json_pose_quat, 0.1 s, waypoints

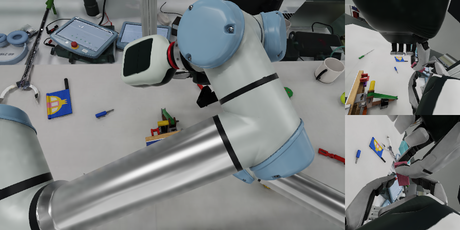R 673 -14 325, 27 92 -27, 34 18 92, 32, tips 26 106 205, 30 151 206, 11 102 144, -14 105 142, -31 108 141. L 653 -4 327, 54 -19 -82, 2 98 -21, 9, tips -27 106 207, -30 130 207, -15 98 148, 10 103 143, 26 109 141. Camera 189 -13 804, 52 -6 -85, -5 -100 4
{"right": {"position": [0.673, -0.014, 0.325], "rotation": [0.000, 0.220, 0.767, 0.603], "gripper": 0.032, "thumb": [0.026, 0.106, 0.205], "index": [0.030, 0.151, 0.206], "middle": [0.011, 0.102, 0.144], "ring": [-0.014, 0.105, 0.142], "little": [-0.031, 0.108, 0.141]}, "left": {"position": [0.653, -0.004, 0.327], "rotation": [0.283, -0.022, 0.953, -0.104], "gripper": 0.009, "thumb": [-0.027, 0.106, 0.207], "index": [-0.030, 0.130, 0.207], "middle": [-0.015, 0.098, 0.148], "ring": [0.010, 0.103, 0.143], "little": [0.026, 0.109, 0.141]}}

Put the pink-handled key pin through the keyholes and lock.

{"right": {"position": [0.672, -0.034, 0.335], "rotation": [0.000, 0.220, 0.766, 0.604], "gripper": 0.038, "thumb": [0.026, 0.107, 0.204]}, "left": {"rotation": [0.284, -0.019, 0.953, -0.104], "gripper": 0.000, "thumb": [-0.027, 0.105, 0.207], "little": [0.026, 0.109, 0.140]}}
